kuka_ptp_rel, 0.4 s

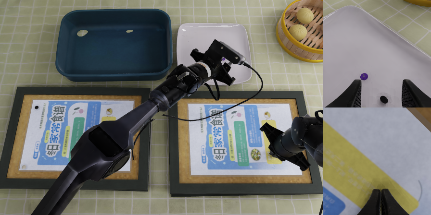R joints -3 87 -42 -1 44 46, 254 -309 42, 9 0 -100, -73 -68 -7, 0. L joints -44 151 -137 3 23 -2, 517 -177 76, 62 -56 -56, -68 -73 -2, 34. Camera 3 -7 866, 41 1 -91, 2 -100 0

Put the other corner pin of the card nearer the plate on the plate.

R: PTP_REL {A1 0.00, A2 -0.10, A3 0.12, A4 0.00, A5 -0.02, A6 0.00}
L: PTP_REL {A1 -2.93, A2 -8.69, A3 9.24, A4 6.50, A5 1.53, A6 -2.57}
L: GRIP(35.2)
